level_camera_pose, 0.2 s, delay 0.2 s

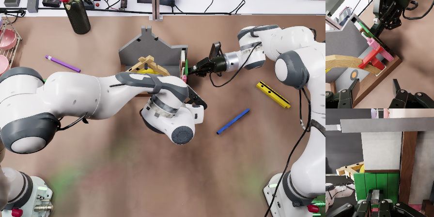R 139 1027 712, -96 -1 -28, -1 100 1, 13. L 70 998 557, 1 66 75, 71 53 -47, 59. Camera 1147, 1 89 45, 100 -1 0
R535757428404499472499600501013 L518750389501566575571553453059

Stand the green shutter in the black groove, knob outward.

R535759428404499473499600501000 L518750389501566575571552453060
